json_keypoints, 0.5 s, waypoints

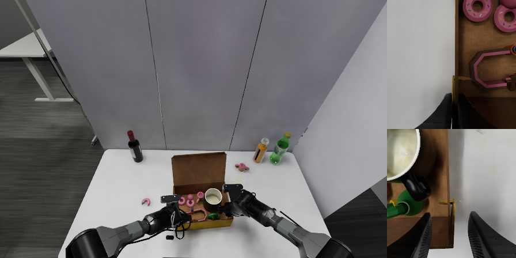R 283 -133 118, 26 3 -96, 10 -100 -1, 34. L 241 117 91, 26 3 -97, 13 -99 0, 5. Camera -46 32 945, 71 2 -71, 3 -100 1
{"right": {"points": [251.5, -137.4, 234.1, 280.6, -106.8, 118.6, 285.7, -160.1, 118.2]}, "left": {"points": [209.4, 113.1, 206.5, 242.1, 104.8, 90.7, 238.9, 129.6, 90.7]}}

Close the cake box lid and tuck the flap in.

{"right": {"points": [302.6, -112.9, 343.4, 358.6, -59.4, 247.9, 340.7, -105.4, 226.7]}, "left": {"points": [209.4, 113.0, 206.5, 241.8, 107.2, 90.7, 239.2, 127.1, 90.7]}}
